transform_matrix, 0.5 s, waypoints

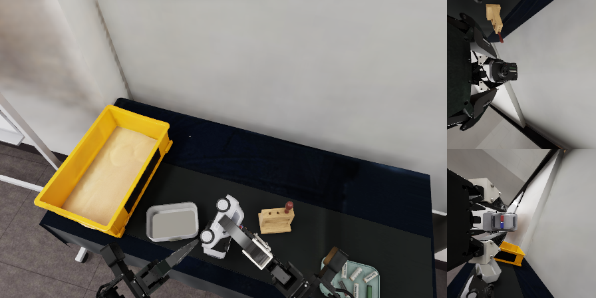R 434 100 330, 40 90 18, 39 1 -92, 73. L 369 146 313, 76 -57 31, -40 -3 91, 83. Camera 179 20 1058, 51 17 -84, 31 -95 0
right matrix: 0.829 0.386 0.404 0.434 -0.441 0.007 0.898 0.100 0.344 -0.922 0.176 0.330; gripper: 0.073
left matrix: 0.513 -0.403 0.758 0.369 0.820 -0.032 -0.571 0.146 0.254 0.915 0.315 0.313; gripper: 0.083

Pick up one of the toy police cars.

right matrix: 0.830 0.385 0.404 0.434 -0.440 0.008 0.898 0.100 0.343 -0.923 0.176 0.330; gripper: 0.031
left matrix: 0.532 -0.386 0.754 0.370 0.815 -0.009 -0.580 0.139 0.231 0.922 0.310 0.304
